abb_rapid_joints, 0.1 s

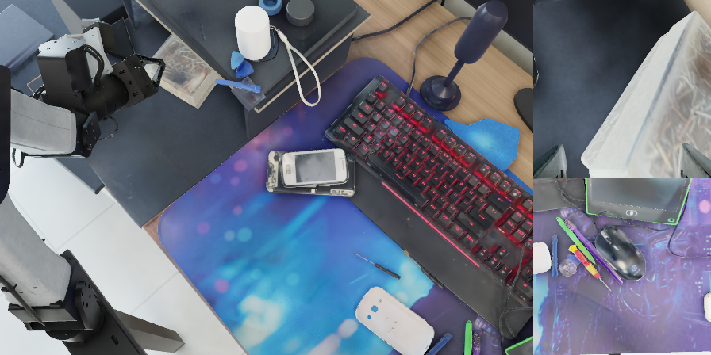R joints -13 78 97 -84 -6 -11, 276 -278 311, 44 0 -90, -2 -100 -1, 98. L joints 50 104 33 37 24 -28, 316 497 46, 80 31 -52, 59 -54 59, 58. Camera 159 8 746, 24 27 -93, 75 -66 0
T_ROB_R: MoveAbsJ [-13.5,77.5,97.4,-84.0,-6.0,-10.6], vmax, fine, tool0;
T_ROB_R: g_MoveTo 98.2;
T_ROB_L: MoveAbsJ [50.0,104.2,32.9,36.7,24.3,-28.1], vmax, fine, tool0;
T_ROB_L: g_MoveTo 58.4;

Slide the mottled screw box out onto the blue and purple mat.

T_ROB_L: MoveAbsJ [51.9,98.6,24.2,33.9,27.8,-23.3], vmax, fine, tool0;
T_ROB_L: g_MoveTo 57.3;
